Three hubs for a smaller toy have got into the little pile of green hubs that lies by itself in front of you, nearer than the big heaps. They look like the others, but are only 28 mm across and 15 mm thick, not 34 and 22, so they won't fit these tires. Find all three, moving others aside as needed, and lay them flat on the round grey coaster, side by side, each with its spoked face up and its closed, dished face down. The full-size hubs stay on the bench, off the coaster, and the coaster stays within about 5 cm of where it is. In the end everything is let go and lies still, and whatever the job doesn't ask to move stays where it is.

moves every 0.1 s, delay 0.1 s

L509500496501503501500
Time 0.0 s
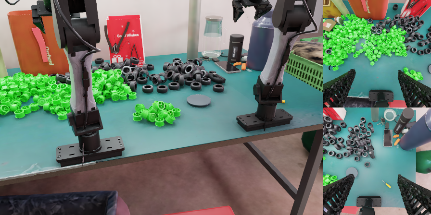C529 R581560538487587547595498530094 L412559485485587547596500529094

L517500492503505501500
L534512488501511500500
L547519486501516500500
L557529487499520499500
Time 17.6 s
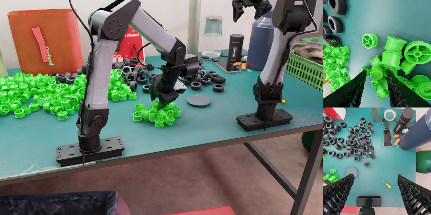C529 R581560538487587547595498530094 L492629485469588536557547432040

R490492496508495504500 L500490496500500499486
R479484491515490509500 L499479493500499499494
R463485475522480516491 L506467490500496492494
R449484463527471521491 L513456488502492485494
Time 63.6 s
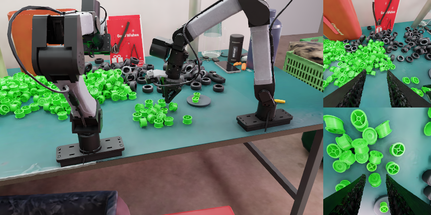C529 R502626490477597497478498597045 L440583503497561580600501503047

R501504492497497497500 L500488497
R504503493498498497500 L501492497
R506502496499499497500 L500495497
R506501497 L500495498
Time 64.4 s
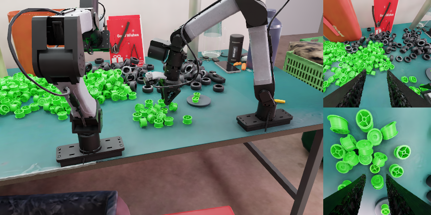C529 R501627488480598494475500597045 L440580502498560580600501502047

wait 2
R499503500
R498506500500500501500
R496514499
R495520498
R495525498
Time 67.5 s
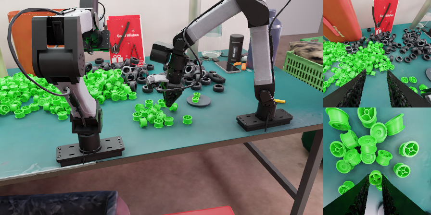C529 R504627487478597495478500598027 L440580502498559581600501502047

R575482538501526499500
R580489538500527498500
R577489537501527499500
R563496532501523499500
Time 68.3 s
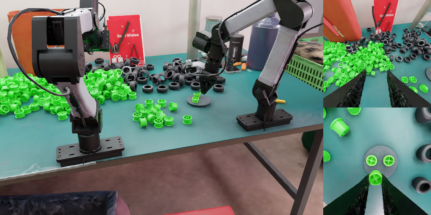C529 R541625505478598504526502597027 L440580502498559580600501502047

R505500503
R503498505
R503497505
R503497505
R503497505
R502497505
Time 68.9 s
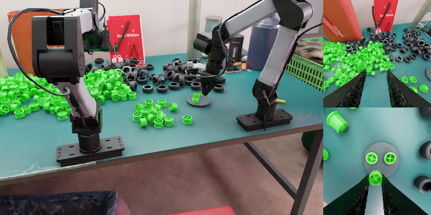C529 R542626504479598503526502596027 L440580502498559580600501502047

R502497504
R501497503
R501498503
R500498502
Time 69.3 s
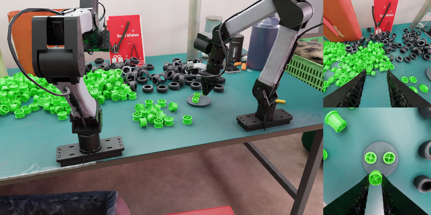C529 R542626505479598504526502596027 L440580502498559580600501502047

R500498502
R500498501
hold
hold
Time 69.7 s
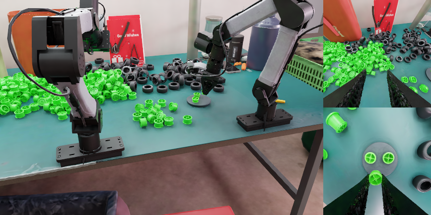C529 R542625505479598505526501597027 L440580502498559580600501502047

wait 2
R500503502
R500505504
R499511505500500499500
R500516505
R501522503499500497500
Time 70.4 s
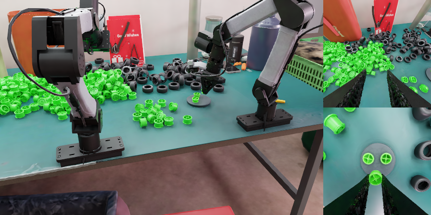C529 R542625506478597506526500596027 L440580502498559580600501502047

R502524501498500497500
R501519500498500497500
R501515500
R501511500
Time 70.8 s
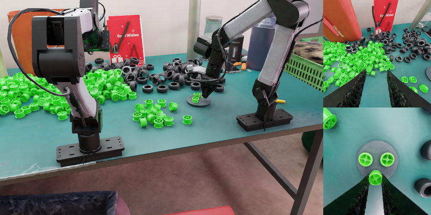C529 R542630507480598505526500596027 L440580502498559580600501502047

R501509499
R502509499
R502508499
R502508498
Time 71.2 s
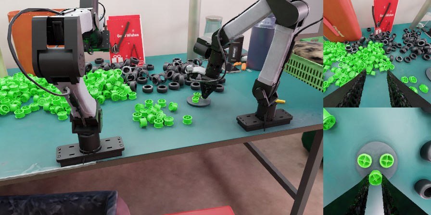C529 R542631507479598506526500596027 L440580502498559580600501502047

R502508498498500498500
R502507498
R502504499
hold
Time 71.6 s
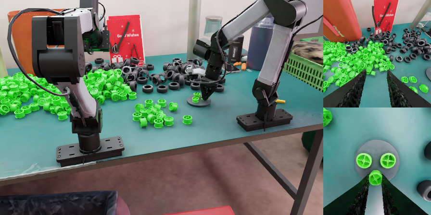C529 R542632507481598505526501596027 L440580502498559580600501502047

hold
hold
hold
R500500499500500500514
R500500499500500500511
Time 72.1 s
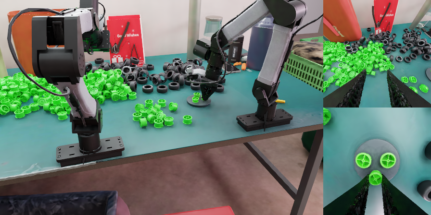C529 R542633507481598505526501596029 L440580502498559580600501502047

R500500499500500500507
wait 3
R504490496499500499500
R508481492498500498500
R509465490497500498500
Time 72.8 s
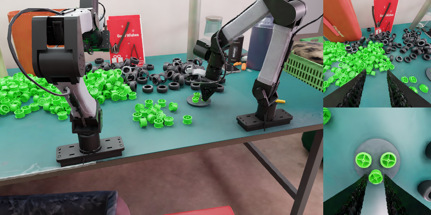C529 R543633506481598504526501596038 L440580502498559580600501502047

R509450490498500498500
R503442496499500500523
R502444497499500500523
R501458499499500500536
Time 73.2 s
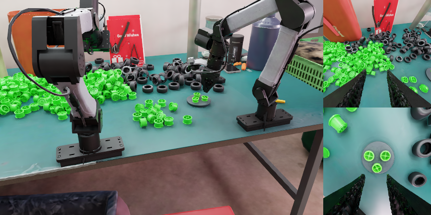C529 R543620506480598505526501596054 L440580502498559580600501502047

R500469501500500501525
R502480499499500500513
R502485498
R502487498
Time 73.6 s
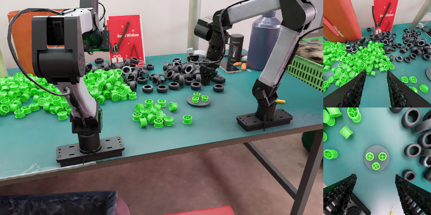C529 R542613507480598505527501596085 L440580502498559580600501502047

R502488499
R501488499
R501488500
R500491500
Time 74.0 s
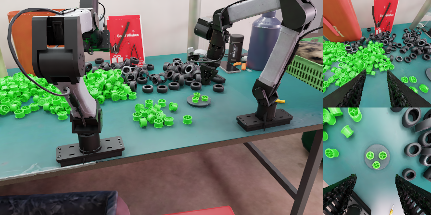C529 R542612507480598504527501596085 L440580502498559580600501502047

R501494499
R501497499
R500497500
hold
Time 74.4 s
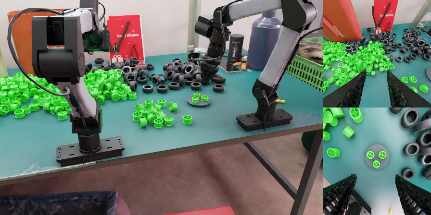C529 R543610507481598504526501596085 L440580502498559580600501502047

hold
hold
hold
hold
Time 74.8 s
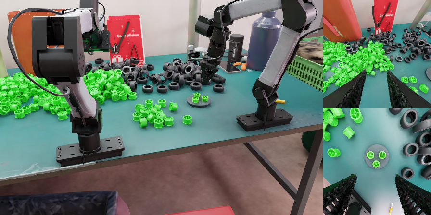C529 R542610507480598505526501596085 L440580502498559580600501502047

hold
hold
hold
hold
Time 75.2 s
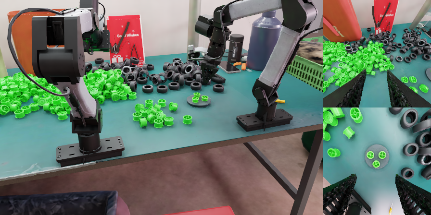C529 R542610507480598505526501596085 L440580502498559580600501502047

hold
hold
hold
hold
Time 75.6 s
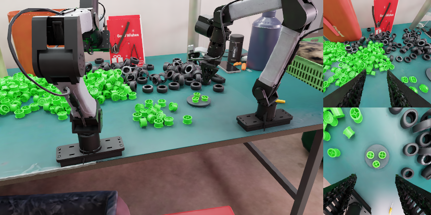C529 R542610507480598505527501596085 L440580502498559580600501502047

hold
hold
hold
hold
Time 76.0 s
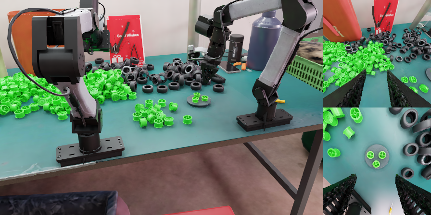C529 R542610507480598505527501596085 L440580502498559580600501502047

done
